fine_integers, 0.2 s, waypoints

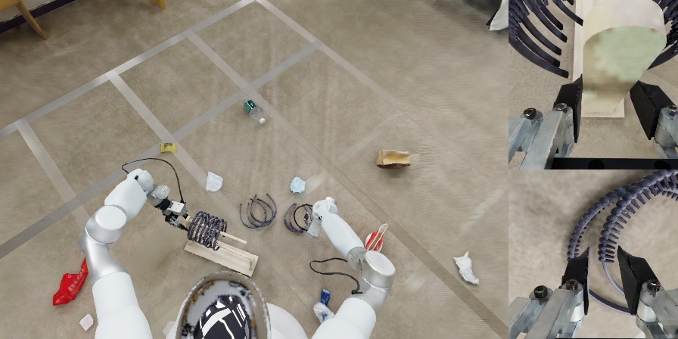R 531 -308 21, 14 4 -99, 42 90 10, 23. L 456 232 164, -33 -56 -76, -93 34 16, 38. Camera 57 -30 1510, 45 0 -89, 3 -100 2
53104,-30794,2105,6611,29373,1057,2271,45586,23162,16361,14734,-19741,3525,3775

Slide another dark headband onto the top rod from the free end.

53142,-31009,2060,6585,29389,973,2288,45609,23154,16366,14736,-19747,3512,0
